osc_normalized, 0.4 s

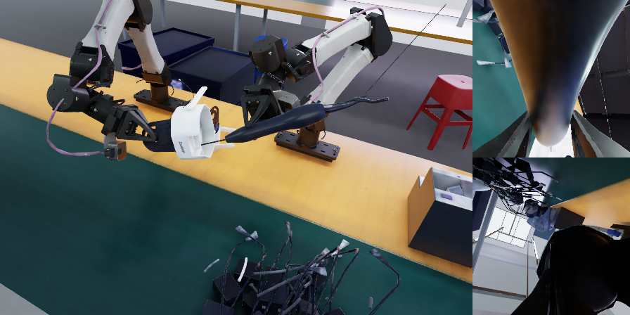R 396 4 181, -10 95 -30, -90 -22 -38, 3. L 291 200 210, 93 10 -36, 37 -30 88, 35. Camera 881 421 580, -75 -32 -58, -44 90 7

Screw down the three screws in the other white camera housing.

[-0.004, 0.001, 0.002, 0.007, -0.006, -0.002, 1.00, -0.095, 0.050, -0.022, 0.044, -0.052, 0.084, 1.00]
